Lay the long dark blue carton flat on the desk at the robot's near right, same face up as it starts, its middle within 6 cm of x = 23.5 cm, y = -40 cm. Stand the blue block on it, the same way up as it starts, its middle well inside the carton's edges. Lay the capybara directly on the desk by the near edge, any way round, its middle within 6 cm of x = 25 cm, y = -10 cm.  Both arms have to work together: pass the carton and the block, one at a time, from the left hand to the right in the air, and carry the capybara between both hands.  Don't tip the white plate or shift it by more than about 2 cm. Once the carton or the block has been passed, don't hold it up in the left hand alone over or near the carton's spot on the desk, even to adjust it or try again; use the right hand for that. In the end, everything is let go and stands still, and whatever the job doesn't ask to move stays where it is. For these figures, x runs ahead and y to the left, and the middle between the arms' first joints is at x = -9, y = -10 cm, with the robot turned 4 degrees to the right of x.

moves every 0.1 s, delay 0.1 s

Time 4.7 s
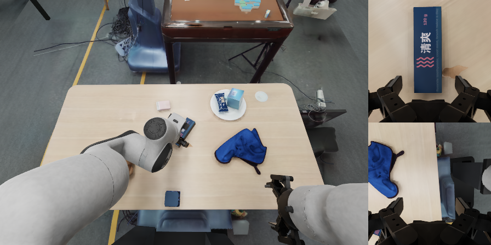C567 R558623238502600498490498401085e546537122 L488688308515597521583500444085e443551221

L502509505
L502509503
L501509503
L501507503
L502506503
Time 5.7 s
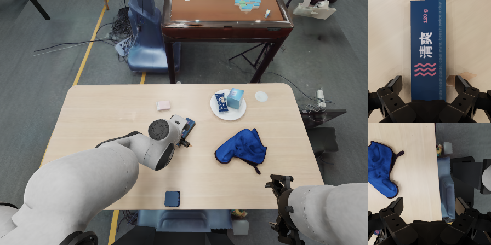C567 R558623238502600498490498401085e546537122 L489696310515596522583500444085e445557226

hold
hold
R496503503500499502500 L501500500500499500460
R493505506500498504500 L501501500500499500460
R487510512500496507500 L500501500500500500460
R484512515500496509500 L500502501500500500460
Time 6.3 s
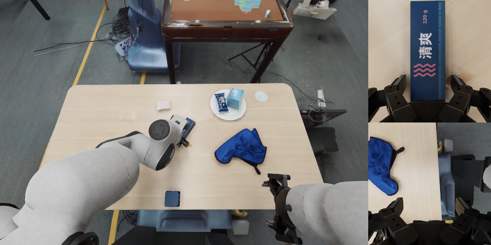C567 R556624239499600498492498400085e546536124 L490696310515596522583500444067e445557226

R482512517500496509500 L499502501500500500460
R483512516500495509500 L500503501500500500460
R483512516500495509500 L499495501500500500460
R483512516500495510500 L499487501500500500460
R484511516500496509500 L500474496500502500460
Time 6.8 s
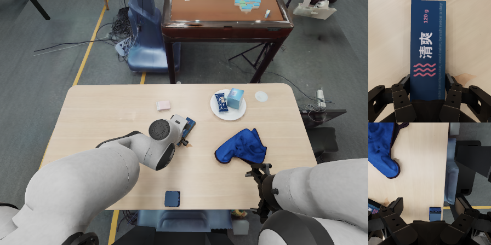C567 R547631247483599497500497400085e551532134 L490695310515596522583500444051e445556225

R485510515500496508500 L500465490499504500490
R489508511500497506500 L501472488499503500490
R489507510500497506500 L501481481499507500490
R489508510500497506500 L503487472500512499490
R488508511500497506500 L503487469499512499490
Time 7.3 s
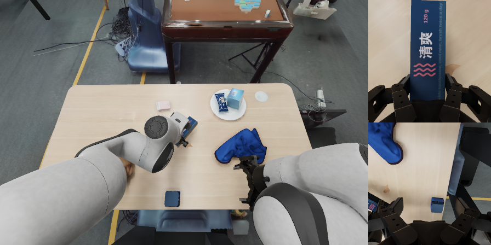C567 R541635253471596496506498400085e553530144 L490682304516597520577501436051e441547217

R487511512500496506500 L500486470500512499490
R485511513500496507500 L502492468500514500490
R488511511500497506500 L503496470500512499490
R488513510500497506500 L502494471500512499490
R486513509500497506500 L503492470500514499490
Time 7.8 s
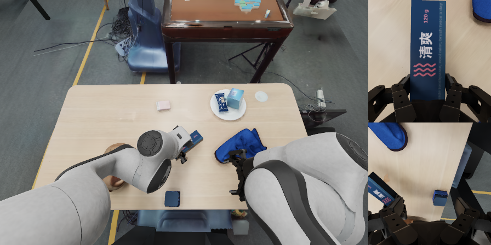C567 R534641258461592494513499401085e553529156 L492677288521597516558501419051e436540207

R487513508500498505500 L502493471499511499490
R488515508500498503500 L502493470500511499490
R488516505500498503500 L503493469500514499490
R489515504500499503500 L502494471500512500490
R490518503 L502493471500511500490
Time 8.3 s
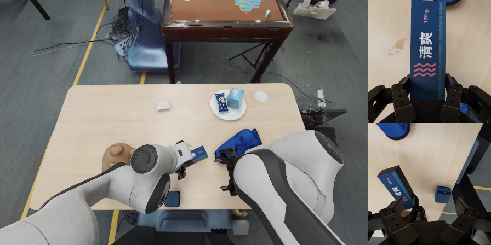C567 R528648260455589492516499401085e552529164 L493675273524597511540500408051e434536199

R490518501 L503492470500514500490
R490517499 L502494471499512499490
R487523499 L501494476500509499490
R487525499 L502495482500508499490
R487527498 L502496484499507500490
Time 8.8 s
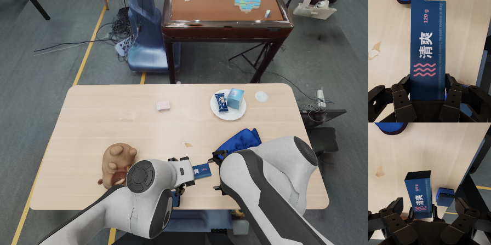C567 R523657260454589492516499401085e550530170 L494672260526596506521500402051e436532188

R489521499 L501497492500503500490
R491514500 L501499499
R493512500
R494512500
R495509500
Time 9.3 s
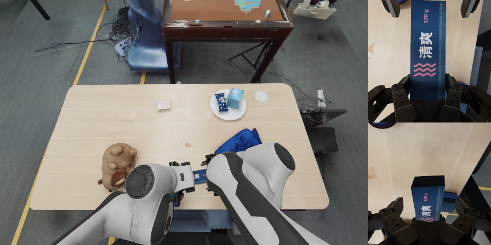C567 R518667259454589492516499401085e547531177 L495671257526597505517500401051e437531184

R496507500
R496507500
R496508500
R496508500
R497506500
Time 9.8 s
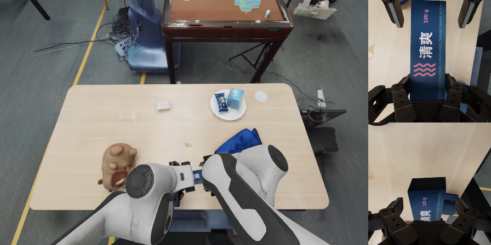C567 R516670259454589492516499401085e546532180 L495671257526596505516500401051e437531184

R499503501
hold
hold
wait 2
R499501500500500500460
R499502500500500500460
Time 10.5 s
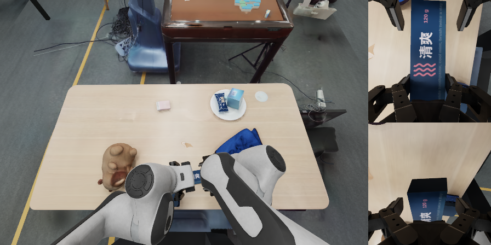C567 R516671259454589492516499401081e545532181 L495671257526596505516500401051e437531184

R499501500500500500460
R499501500500500500460
R500500500500500500460
R500500499500500500460
R499500499500499500460
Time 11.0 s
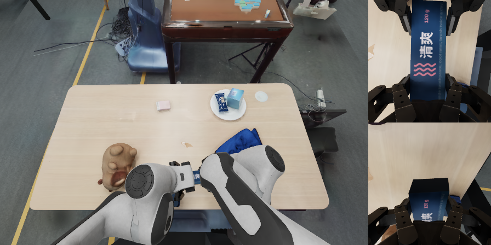C567 R516671259454589492516499401051e545532181 L495671257526596505516500401050e437531184

R499499499500499500460
R499499499500499500460 L500499500499500500534
R500500499 L500499500499500500534
L499498500500500500534
L498498499500500500527
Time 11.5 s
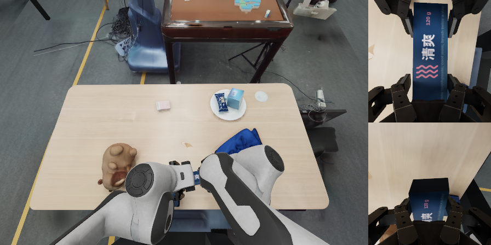C567 R515672259454589491517499402051e545532181 L495671257526596504517500401063e437531183

R510501499500502500490 L496492497500500500518
R517503496 L496486497500501500508
R529505492500503500490 L494482497
R533506490 L492483495
R534506490501502500490 L491485495
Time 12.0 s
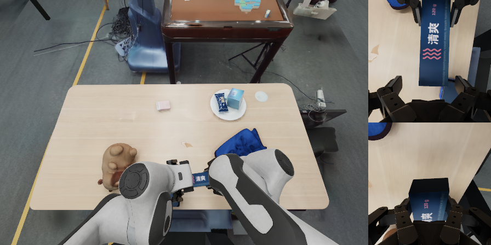C567 R523673257454589493514499401051e547532181 L493665257526596504516500401085e439530175

R533507490500503501490 L488490492500502498500
R533507490500503501490 L486495490500503496500
R533507491500503500490 L484500489500503495500
R534507491500503500490 L485504489500503496500
R533507491 L488507489500503496500
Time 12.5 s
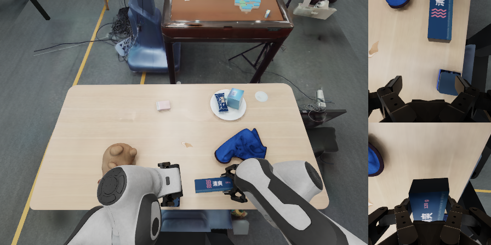C567 R541677252454588496508500400051e551532180 L487662253531595504513500401085e439530166

R534507490500502500490 L488511489500503496500
R534508491500503500490 L488511491501503496500
R534508490500503500490 L489512491501504496500
R534508490500502500490 L489513490500503496500
R533511491500502500490 L489512491500503496500
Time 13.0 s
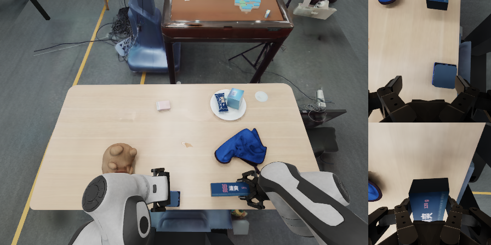C567 R558680247454589498503500400051e555533182 L481667249538593502507499400085e437530166

R531514492500502500490 L489512491501503496500
R530517493500502500490 L490512491501503496500
R517510497 L494508494500502497500
R509512500 L493508494500502497500
R503516500500501501490 L493508493500502497500
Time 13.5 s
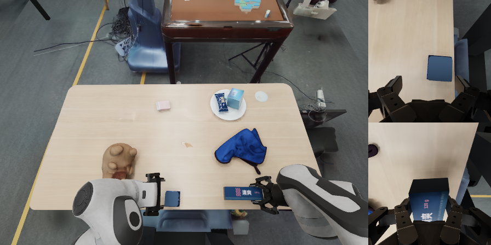C567 R571686243454589500500500400051e559535188 L476672245543590501502499400085e436529170

R507522499 L490511491500502497500
R507517500 L493508494500502498500
R503509502 L495506496500502497500
R500506502 L494506495500502497500
R501507500 L493506495
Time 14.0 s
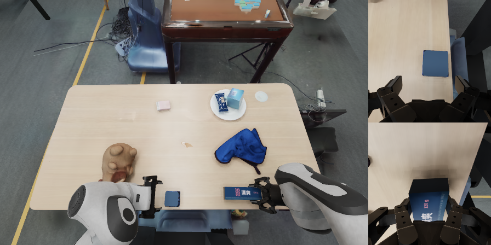C567 R573693242453588500499500400051e559538195 L473676242547588499499500400085e435529173

R501506501 L495505495500501498500
R501505501 L497505495
R501505501 L496506495500502498500
R501506501 L495505496
R501504501 L497502498
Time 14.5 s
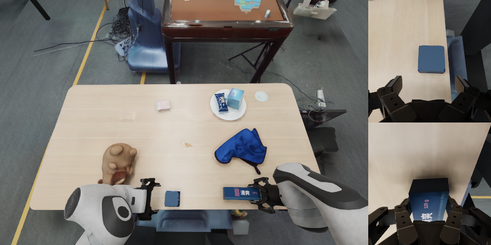C567 R573695242453588500499500400051e559540197 L471679240550587498497500400085e434530176

R501502501
R501502501
R501502501
R501502501
R501502501
R501502501
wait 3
R501502501500500499534 L505508499
R501502501500500499534 L510515498
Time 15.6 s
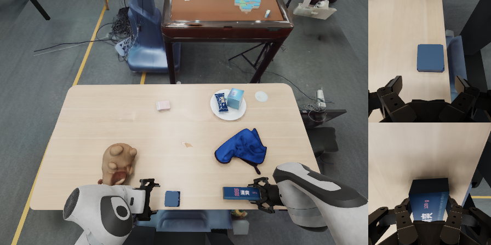C567 R573695242453588500499500400051e560540198 L470679240550586498496500400085e434530178

R501501501500500499534 L514524498
R499499500500500500527 L515525500
R500490500500500500518 L515525501
R500481500500500500509 L515524500
R500471499 L511519501
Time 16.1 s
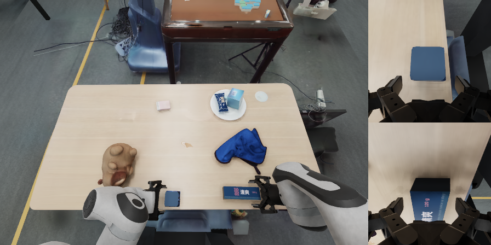C567 R573694243454589500499500400085e559539196 L477690238550586498496499400085e435534193

R499470497 L507512501
R499474497 L504507502
R499485497 L503504501
R500489498 L502503500
R500489497
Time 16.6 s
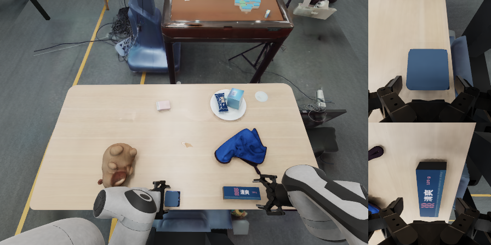C567 R573683243454589501499500400085e559534184 L480695238550586498496500400085e436537202

R500486498
R499487498
R499492498
R500492498
R500491498
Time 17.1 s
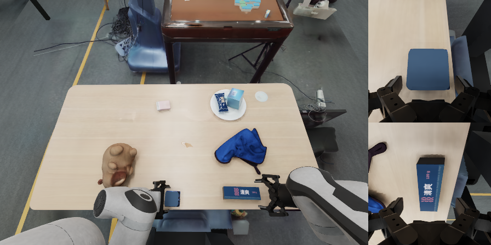C567 R573678243454589500499500400085e559532179 L480695238550587498496500400085e436537202

R500491498
R500493498
R500497498
R500498498
R500499498
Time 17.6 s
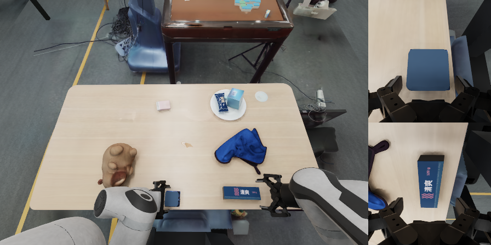C567 R573675243454589500499500400085e559531176 L480695238550587498496500400085e436537202

hold
hold
hold
hold
hold
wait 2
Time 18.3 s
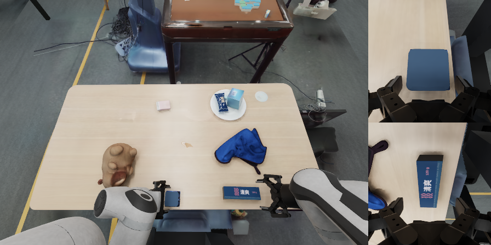C567 R573675243454589500499500400085e559531175 L480695238550587498496500400085e436537203

R491495502500500501500 L500500500500500500460
R483489505 L500501500500500500460
R474483509500501502500 L500501500500500500460
R471481509 L500501500500500500460
R474483507500500502500 L501501501500500500460
